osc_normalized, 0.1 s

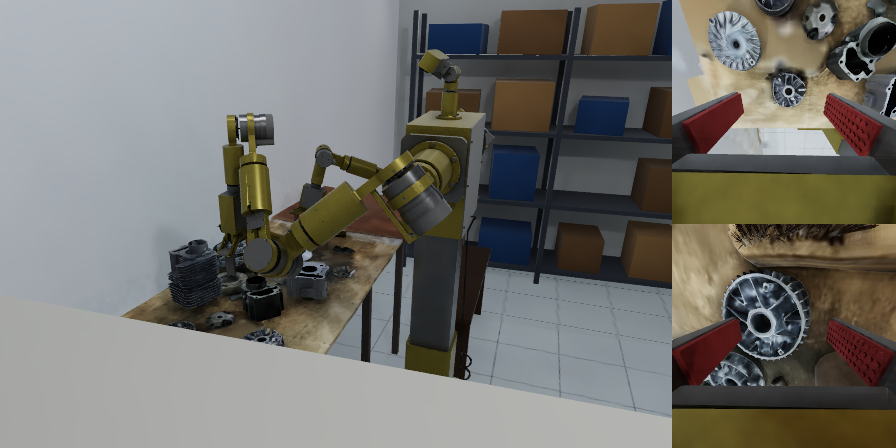R 616 -350 33, 24 4 -97, -96 -14 -24, 83. L 413 430 243, 0 -1 -100, 1 -100 1, 83. Camera -236 1391 773, 36 -87 -34, -93 -38 0

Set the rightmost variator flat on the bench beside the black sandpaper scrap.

[0.002, 0.002, -0.002, 0.000, 0.000, 0.000, -1.00, 0.000, 0.000, 0.000, 0.000, 0.000, 0.000, -1.00]
